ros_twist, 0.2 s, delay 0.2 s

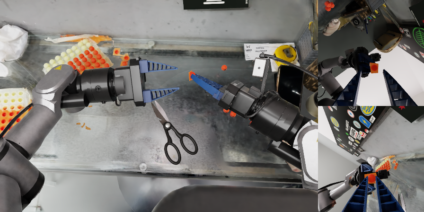R 424 -47 209, 53 84 -8, 49 -38 -79, 15. L 430 8 190, 6 -99 12, 82 12 56, 45. Camera 134 34 791, 35 1 -94, 3 -100 0

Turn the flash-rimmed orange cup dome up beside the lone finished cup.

right_twist: {linear: {x: 0.005, y: 0.007, z: -0.022}, angular: {x: -0.08, y: 0.00, z: 0.04}}
right_gripper: {position: 0.010}
left_twist: {linear: {x: 0.000, y: 0.000, z: 0.000}, angular: {x: 0.00, y: 0.00, z: 0.00}}
left_gripper: {position: 0.045}
